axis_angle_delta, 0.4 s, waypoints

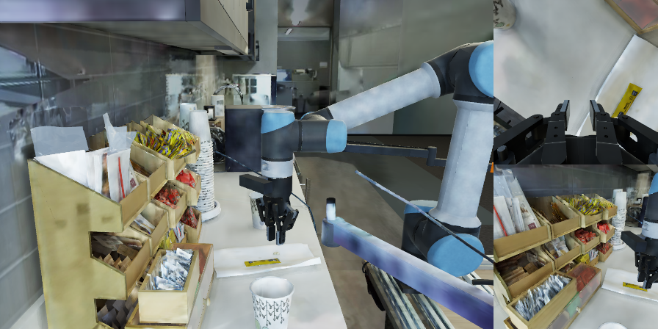R 415 146 133, 0 0 -100, 65 -76 0, 26. Camera 432 1108 542, 6 -97 -23, -100 -6 0

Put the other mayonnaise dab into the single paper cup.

position: -1.1 -17.4 -7.5; rotation: -0.04 -0.01 1.00 11.1; gripper: 2.6
